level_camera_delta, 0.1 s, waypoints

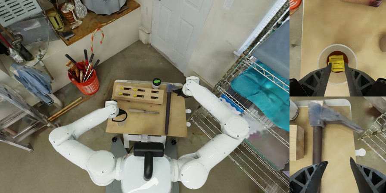R 300 1033 538, 2 96 26, 99 1 -11, 43. L -193 1181 450, 1 97 26, 100 0 -3, 26. Camera 1220, 2 89 45, 100 -2 0

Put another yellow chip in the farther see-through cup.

R500500500500500500501 L500500502501500500515
